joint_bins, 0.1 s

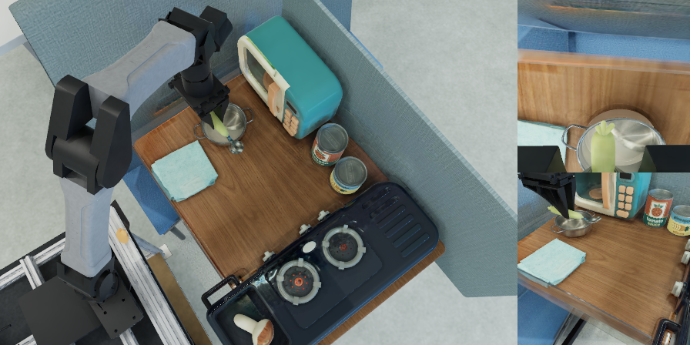R joints 27 126 102 -69 0 -67, 368 139 61, -6 -3 -100, 100 6 -6, 18. Camera 226 -214 889, 17 24 -95, 81 -59 0

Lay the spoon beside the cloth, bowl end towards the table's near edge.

125 126 125 128 128 140 1
